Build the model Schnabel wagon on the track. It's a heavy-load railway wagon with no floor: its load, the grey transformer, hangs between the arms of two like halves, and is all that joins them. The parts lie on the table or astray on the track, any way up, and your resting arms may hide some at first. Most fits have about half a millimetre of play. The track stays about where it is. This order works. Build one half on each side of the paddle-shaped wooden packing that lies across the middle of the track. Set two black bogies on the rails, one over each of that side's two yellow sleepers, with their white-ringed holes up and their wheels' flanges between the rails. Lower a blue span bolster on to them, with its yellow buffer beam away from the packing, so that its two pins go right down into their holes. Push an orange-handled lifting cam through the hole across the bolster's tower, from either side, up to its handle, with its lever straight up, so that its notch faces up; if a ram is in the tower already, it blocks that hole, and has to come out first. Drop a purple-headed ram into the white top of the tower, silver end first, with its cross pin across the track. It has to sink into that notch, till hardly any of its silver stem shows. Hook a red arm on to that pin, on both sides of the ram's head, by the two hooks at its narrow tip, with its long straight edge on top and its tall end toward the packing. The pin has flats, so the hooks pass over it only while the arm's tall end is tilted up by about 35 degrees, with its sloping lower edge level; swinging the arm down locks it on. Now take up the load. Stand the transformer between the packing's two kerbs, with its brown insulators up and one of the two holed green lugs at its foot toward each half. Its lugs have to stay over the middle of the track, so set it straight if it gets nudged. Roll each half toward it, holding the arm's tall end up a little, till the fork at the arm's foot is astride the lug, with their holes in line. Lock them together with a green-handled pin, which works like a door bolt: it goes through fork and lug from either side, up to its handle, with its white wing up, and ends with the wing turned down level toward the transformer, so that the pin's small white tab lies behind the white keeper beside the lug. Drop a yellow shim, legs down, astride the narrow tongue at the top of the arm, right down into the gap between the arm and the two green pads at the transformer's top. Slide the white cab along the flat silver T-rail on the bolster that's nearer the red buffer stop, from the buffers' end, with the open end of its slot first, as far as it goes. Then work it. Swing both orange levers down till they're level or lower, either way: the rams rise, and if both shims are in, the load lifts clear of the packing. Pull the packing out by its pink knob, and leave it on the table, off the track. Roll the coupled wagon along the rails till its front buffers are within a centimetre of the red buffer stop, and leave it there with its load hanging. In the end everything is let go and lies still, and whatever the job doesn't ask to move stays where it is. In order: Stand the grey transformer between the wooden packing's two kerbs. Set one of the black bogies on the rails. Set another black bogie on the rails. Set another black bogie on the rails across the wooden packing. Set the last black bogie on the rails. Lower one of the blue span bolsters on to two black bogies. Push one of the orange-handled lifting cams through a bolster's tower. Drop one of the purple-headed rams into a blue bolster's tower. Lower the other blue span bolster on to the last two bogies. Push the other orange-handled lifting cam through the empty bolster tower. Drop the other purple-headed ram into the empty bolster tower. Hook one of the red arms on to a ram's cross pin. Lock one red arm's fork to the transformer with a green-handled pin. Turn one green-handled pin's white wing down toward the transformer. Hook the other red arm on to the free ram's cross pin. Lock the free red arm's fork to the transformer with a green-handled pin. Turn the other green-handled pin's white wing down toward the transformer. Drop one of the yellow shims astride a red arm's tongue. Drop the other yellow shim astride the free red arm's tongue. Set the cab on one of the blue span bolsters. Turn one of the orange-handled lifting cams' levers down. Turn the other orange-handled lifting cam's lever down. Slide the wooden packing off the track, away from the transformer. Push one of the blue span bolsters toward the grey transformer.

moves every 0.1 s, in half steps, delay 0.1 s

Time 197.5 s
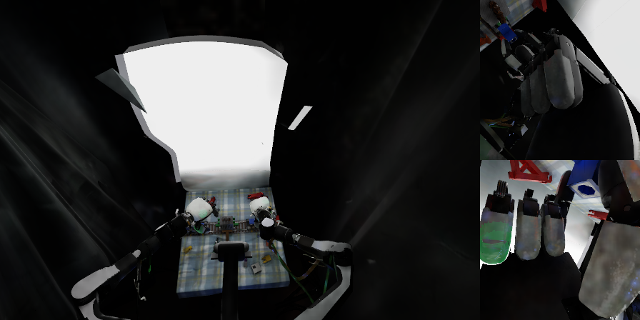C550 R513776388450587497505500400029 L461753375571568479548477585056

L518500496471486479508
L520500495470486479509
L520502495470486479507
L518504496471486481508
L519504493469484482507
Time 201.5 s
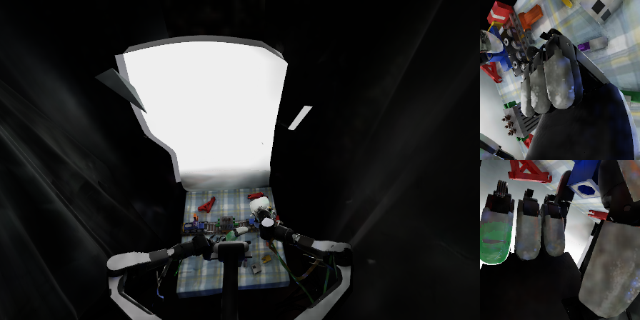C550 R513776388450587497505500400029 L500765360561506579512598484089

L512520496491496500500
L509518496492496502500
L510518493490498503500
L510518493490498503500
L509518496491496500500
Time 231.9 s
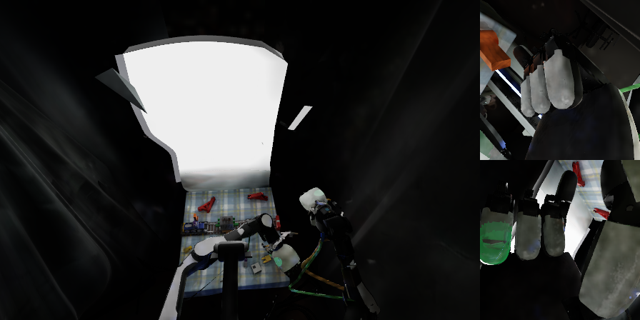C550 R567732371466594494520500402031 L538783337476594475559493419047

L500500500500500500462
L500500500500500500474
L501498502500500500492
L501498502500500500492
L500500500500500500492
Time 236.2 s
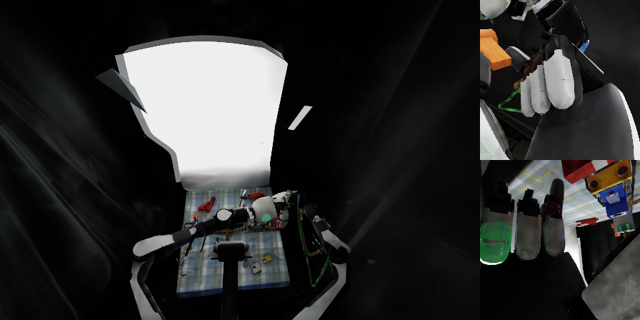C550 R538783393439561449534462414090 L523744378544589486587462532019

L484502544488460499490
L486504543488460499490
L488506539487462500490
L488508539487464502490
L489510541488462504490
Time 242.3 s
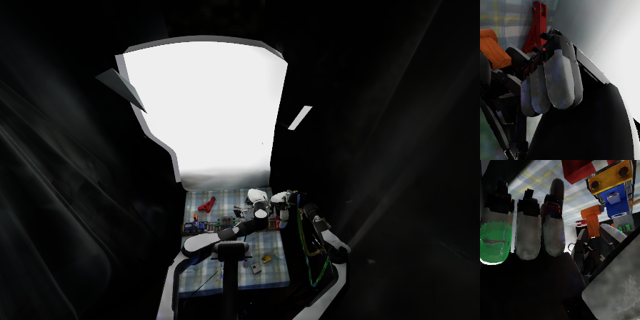C550 R538783393439561449534463414090 L512774399533594505497496600019

L500502491
L500502496
hold
hold
L500502496
L501502493
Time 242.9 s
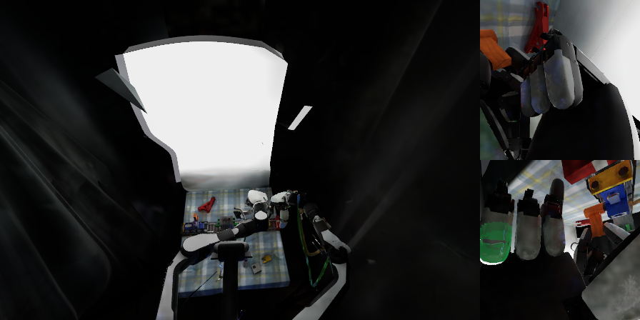C550 R538783393439561449534463414090 L512774398534594505498496600019

L501502488
L501502488
L501502493
L502502495
hold
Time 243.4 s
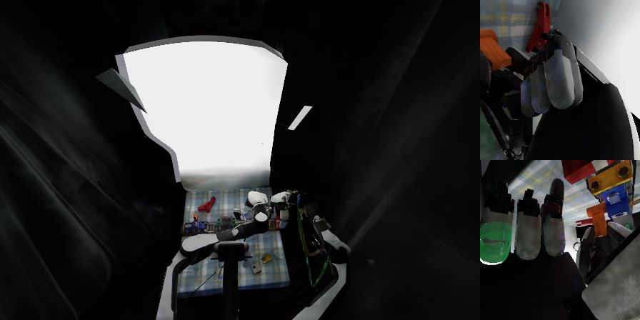C550 R538783393439561449534463414090 L511774397533594505498495600019

hold
hold
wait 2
L502502499499500498514
L502502499500500500513
L502500499500500500510
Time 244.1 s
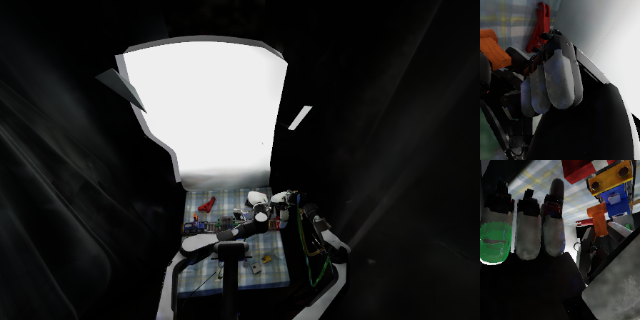C550 R538783393439561449534463414090 L511774397533594505497495600020

L500500500500500500506
L500500500500500500505
L500500500500500500505
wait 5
L528488502
L556478501
L564476499
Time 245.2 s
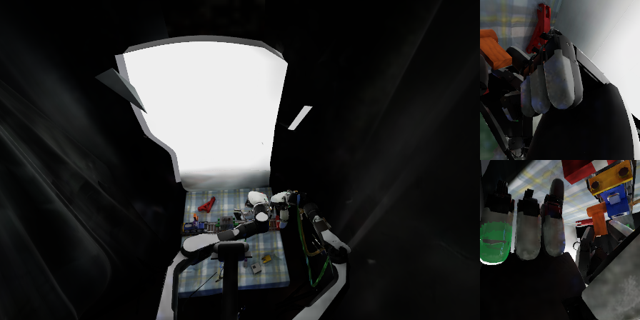C550 R538783393439561449534463414090 L514774397533594505495497600022

L528438497
L486406498
L433396509
L401404516505496497500
L392436512
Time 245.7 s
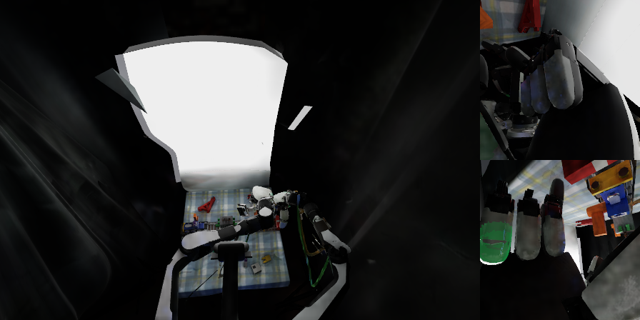C550 R538783393439561449534463414090 L512756395534594504499496600022

L398462506
L410472503
L441482503
L440482505
L430484504
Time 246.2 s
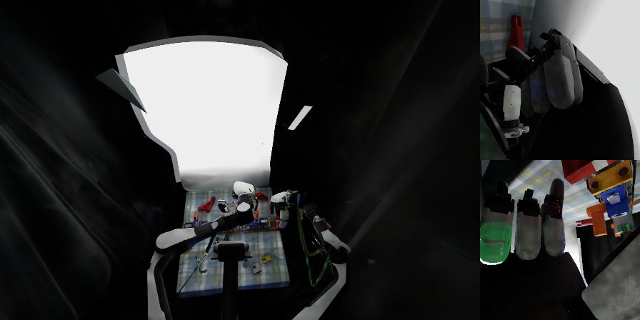C550 R538783393439561449534463414090 L494751395534594504497496600022

L423484503
L436486507
L446490504
L456492502
L461494502
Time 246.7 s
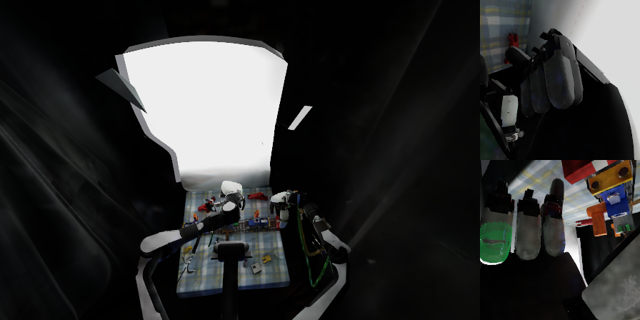C550 R538783393439561449534463414090 L481750395534594504497496600022

L462494505
L469494504
L475494504
L479494502
L481494503
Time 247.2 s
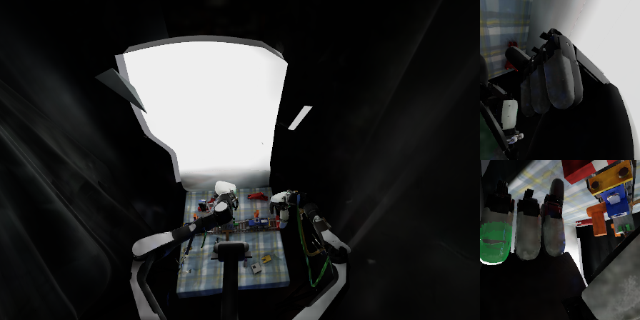C550 R538783393439561449534463414090 L475750395534594505497496600022

L481494503
L481494503
L486494503
L493494504
L497494504
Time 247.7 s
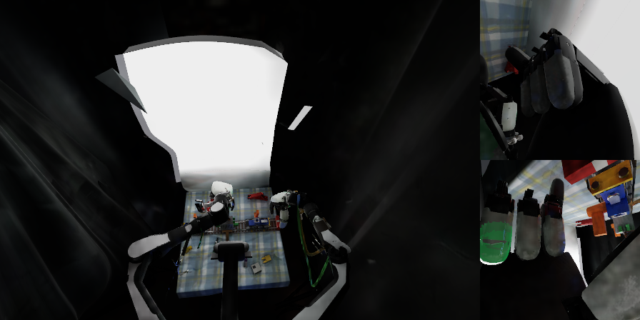C550 R538783393439561449534463414090 L472750395534594505497496600022

L501494502
L499494503
L500494504
L499494503
hold
hold
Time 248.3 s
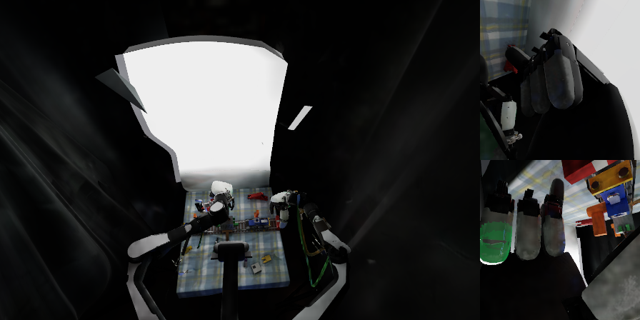C550 R538783393439561449534463414090 L472749395534594505497496600022

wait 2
R490478489504500500500 L528496502
R480456479512498501500 L558492505
R475440472517496503500 L584490503
R488458481513498503500 L567492500
R492472479517498498494 L568492497
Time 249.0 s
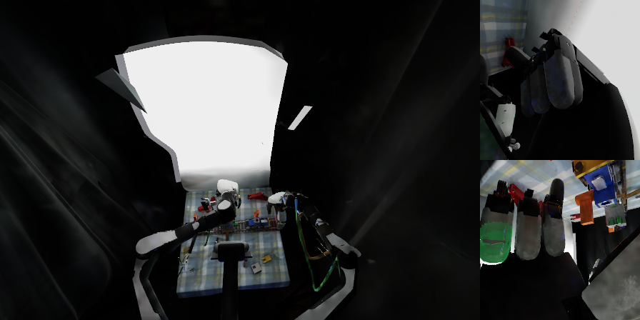C550 R533776389439564453536469412090 L482748396534594505498496600023

R485476474522500496494 L572492500
R476474465524498495500 L581490502
R480480474517496498500 L568494497
R479484470524492499495 L538496496
R473486460533490499495 L512500496
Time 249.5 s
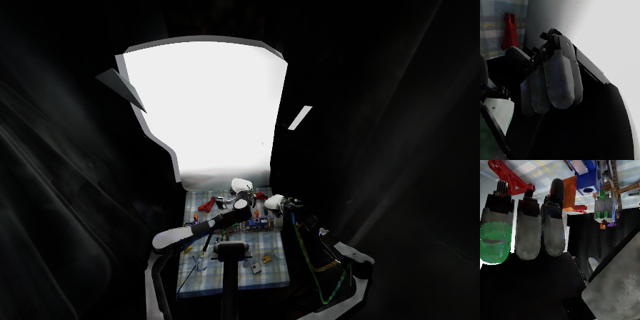C550 R528771384442573464536484408087 L496746396534594505499496600023

R465490448534484501492
R463492445533478504494
R464494451527474509493
R467496452522466509495
R471504459521458507493
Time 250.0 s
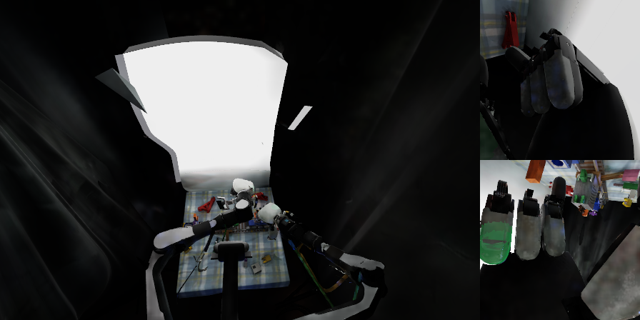C550 R519770373442577473550508414078 L495746396534594505498496600023

R467508456517454507495
R471510461510456506494
R472508467505460506500
R476512474503462505494
R473514473501460506500
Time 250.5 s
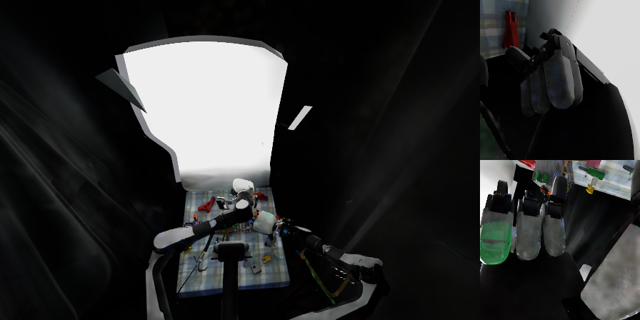C550 R512771363449575459576518438071 L495746396534594505498496600023

R471514474498460505500
R471514477497460504500
R470518479496460500500
R469520478493460499500
R469526478491460496500
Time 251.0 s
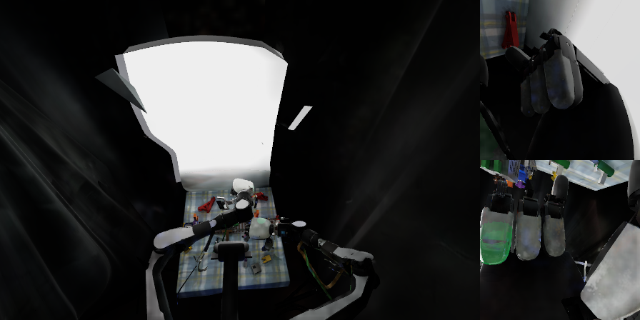C550 R507775356465572440592516465069 L495746396534594505498496600023

R467528478491462496500
R474518488496476497500
R480518492495486498500
R487520491494490496500
R491524496496490496500
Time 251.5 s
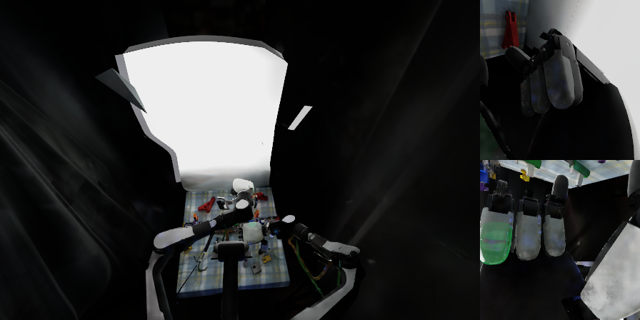C550 R503781353480570431598510483069 L495746396534594505498496600023

R487520493496490496500
R489518492496492496500
R490516494496494497500
R493514495496494497500
R495516494496494497500
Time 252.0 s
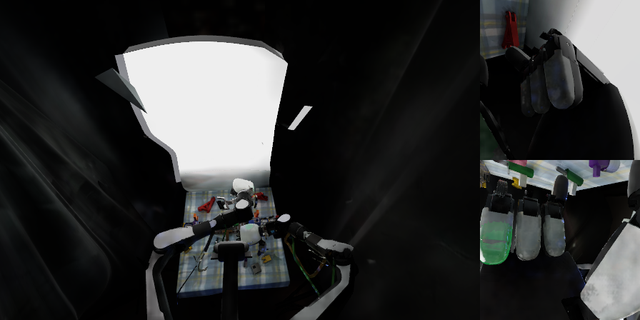C550 R502784351487568428599507488069 L495746396534594505498496600023

R493512495496496497500
R494506496
R497502499
hold
hold
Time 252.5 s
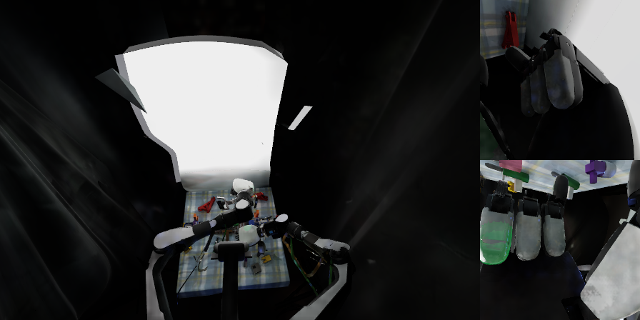C550 R501786351489567427599505490069 L495746396534594505498496600023

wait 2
R491478491501500502480
R485456483501500502480
R479478477501498502472
R485510483503498501482
R492530484502498499490
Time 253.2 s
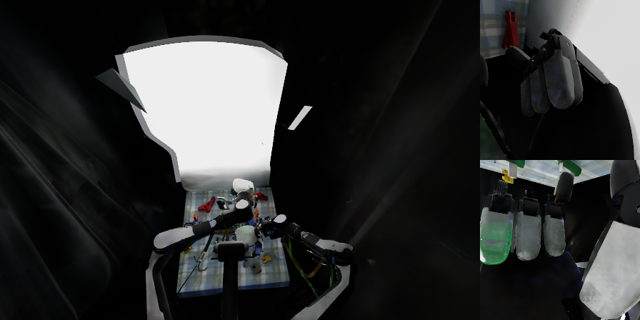C550 R498783348489568427599506491038 L495746396534594505498496600023

R492528484
R494524487497500499492
R496520493497500499492
R499518498500500500494
R501518502
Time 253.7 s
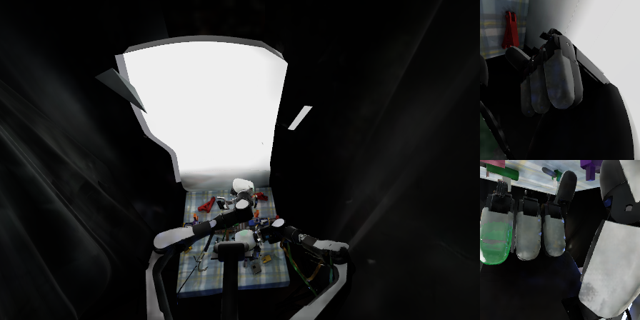C550 R497788345490567427599506491030 L495746396534594505498496600023

R500518500
R500518500
R500512500
R500506500
R500502500
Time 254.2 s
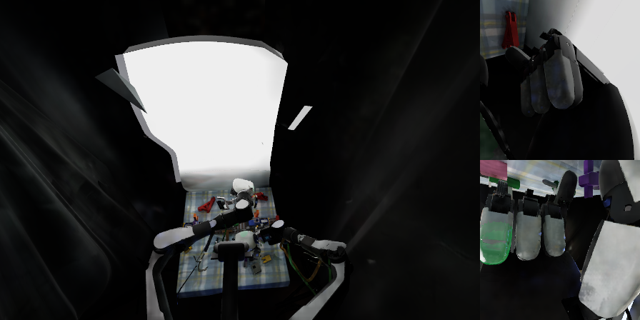C550 R497791346489567427599506491029 L495746396534594505498496600023

hold
hold
R502502499500500500473
R502502499500500500473
R500500500500500500484
R500500500500500500493
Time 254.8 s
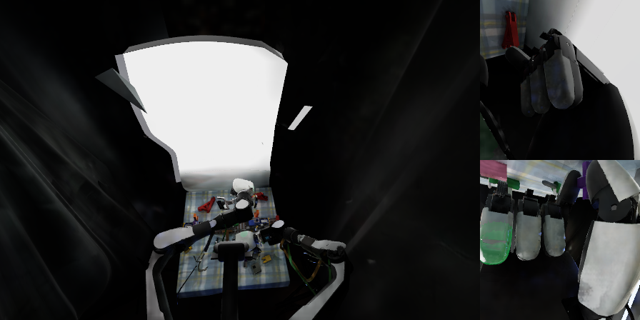C550 R497791346489567427599506491011 L495746396534594505498496600023

R500500500500500500493
R500500500500500500493
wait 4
R501470502 L504506503496514502505
R501440502 L506514504494530501505
R500446504 L504512504495522498505
R507444519512502501493 L496510509496518500518
R512438525519500497493 L497512508496522500517
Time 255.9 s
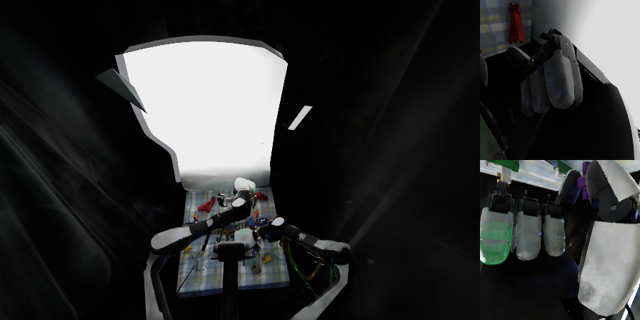C550 R497783346491568427600505492011 L496748396533594496514499599026

R511430526521500501493 L502510508495522498514
R512438532530500501493 L498512510493526499522
R516450537539500498493 L502514513493530499520
R515456539542500499493 L504514513495534498528
R516462537542500499493 L504514512493534499523
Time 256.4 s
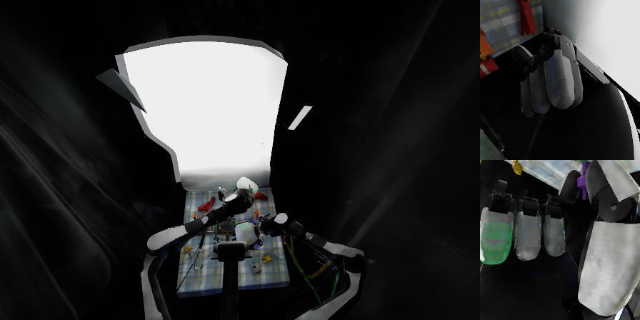C550 R499770353493585448600506495011 L498751398528594483540505592049

R518470536541500497493 L507514510492534497530
R517474534539500498493 L511514513492532497523
R517480534539500498493 L511514513492530497528
R519484533539500498493 L508514512492528497522
R519486533538500499493 L509514509492528497519
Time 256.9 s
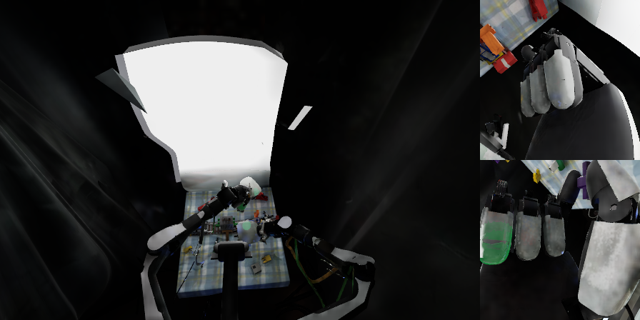C550 R502765363495598482600505500011 L500754399520593468566511574081

R518488531537500497493 L506514508491528500513
R521492532537502497493 L506516508491528500509
R519492533537500497493 L508516507489530501507
R523496538537502497493 L510518506489532501505
R525498541537502497493 L510518506489532501505
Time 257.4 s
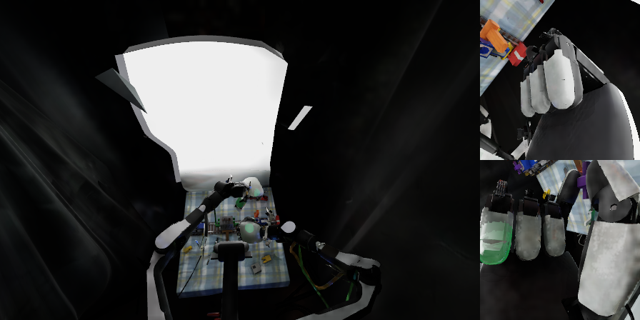C550 R505762372496598518600504504011 L501757401509591459585515551089

R523502542534502496493 L508514503491518500500
R520504544534500496493 L504508500494504501500
R520504548529500499493 L504504498
R518508545518500500493 L504502498
R515506539513500500493
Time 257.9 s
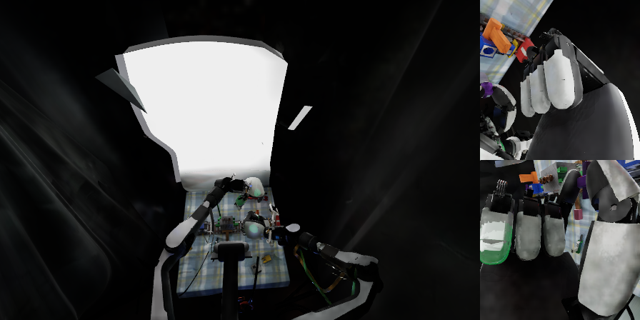C550 R510761384497589545600501505011 L502758401505589455588517544089

R512504534513500500493
R504504518507500501493
R501514506
R498518501
R500520500
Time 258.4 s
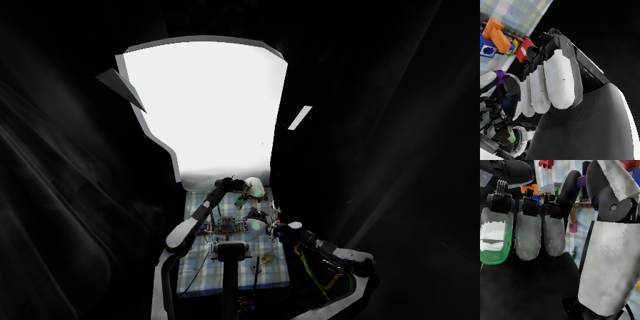C550 R512763388497586551600500505010 L502758401505589455588517544089

R500518500
R498516501
R498516501
R498516501
R500510500
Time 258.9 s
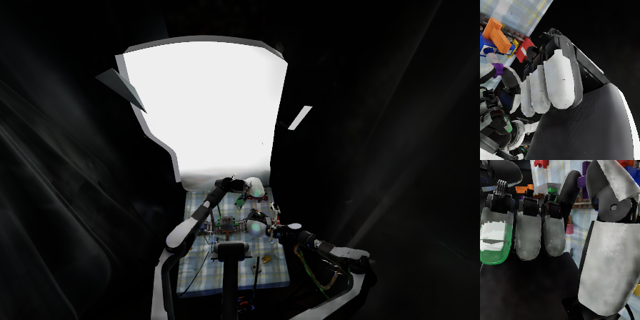C550 R512767389497586550600500505010 L502758401505589455588517544089

R499504498
hold
hold
L493504499495490494500
L485508496491478487500
L474512497490474485500
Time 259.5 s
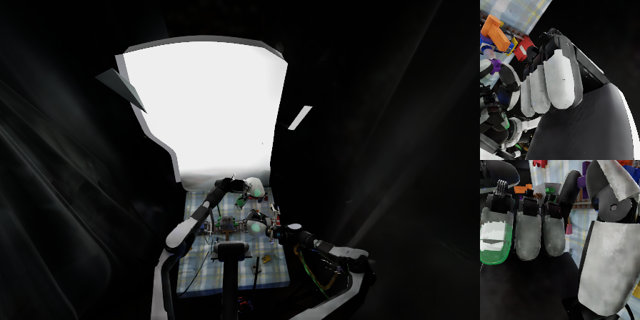C550 R512767388497586550600500505010 L503759400512587452586515548090

L467514501491474487500
L474510502494484492500
L480508501495486494500
L484506499494484492500
L486506498494484492500
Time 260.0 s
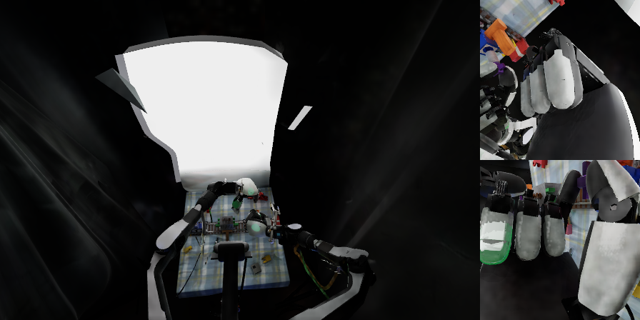C550 R512767389497586550600500505010 L498761400527582449579511560090

L481508498493484490500
L479508499493484490500
L479510499493482490500
L485506501497488495500
L492502502
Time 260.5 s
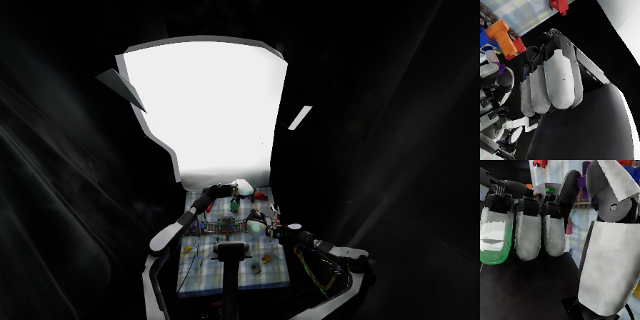C550 R512767389497586550600500505010 L495763399539576449571510569090

hold
hold
hold
R503500501496502496493
R503500501490504494493
R502494504496502496493
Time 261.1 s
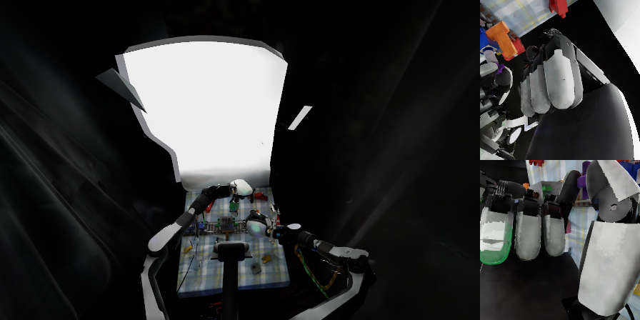C550 R512769388500589546600498504010 L495763399540576449571509570090

R500492504
R502496504
hold
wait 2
R503504501
R503510501497498499493
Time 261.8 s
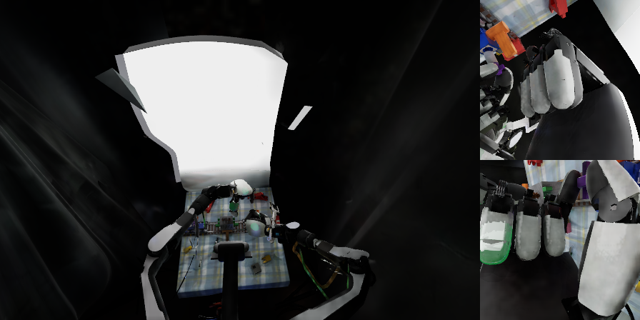C550 R511768388500589546600498504010 L495763399540576449571509570090

R500510500
R501506502
R497504499
R496504497
R498504496
R498504496
hold
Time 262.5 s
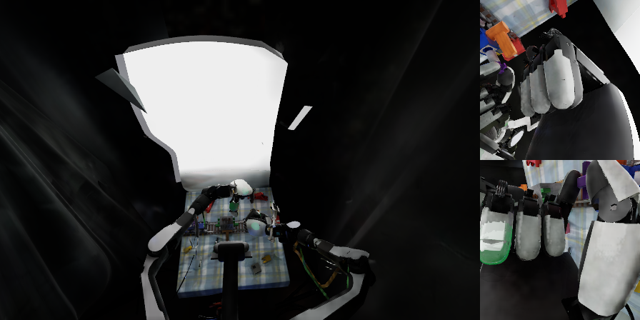C550 R512768389500589546600497505010 L495763399540576449571509570090

hold
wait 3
R500504500
R498508501
R498514501
R501516502
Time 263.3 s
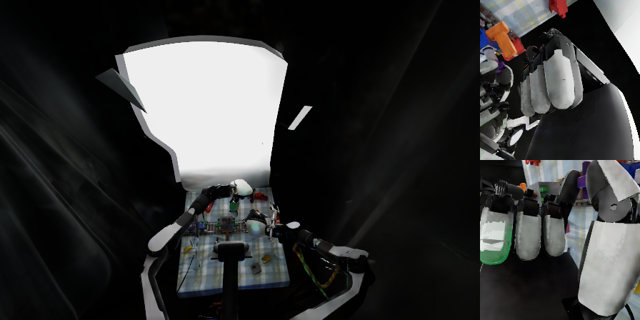C550 R512769389500589546600498505010 L495763399540576449571509570090

R502512499
R502506499
hold
hold
R500508500
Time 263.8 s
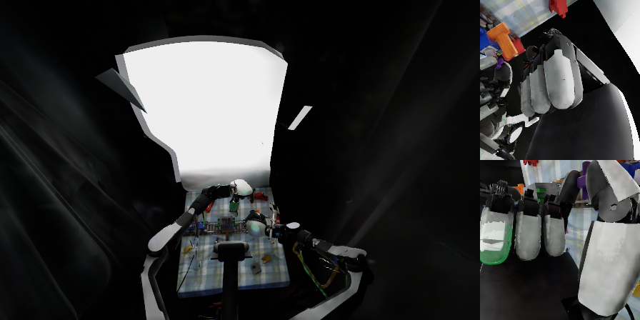C550 R512771389500589546600497505010 L495763399540576449571509570090

R500514500
R499514498
R500514500
R500516500
R499516498
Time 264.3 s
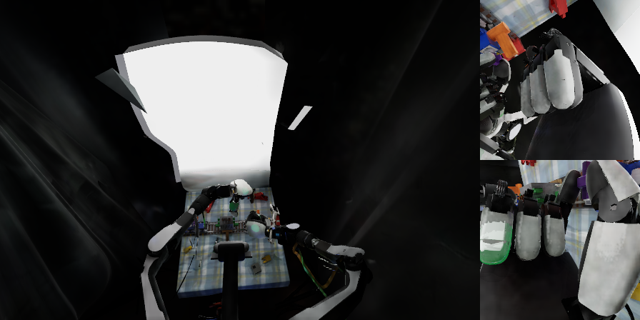C550 R512773389500589546600498505010 L495763399540576449571509570090

R499510498
R502508499
R502506499
R502506499
R504506498
R504506498
R503504501
R502504499
R502504499
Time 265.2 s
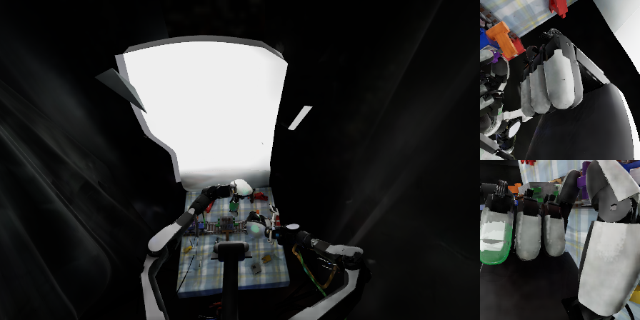C550 R511774389499589546600498506010 L495763399540576449571509570090

R502504499
hold
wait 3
R500502500501500502521
R500500500501500502521
R500500500500500500517
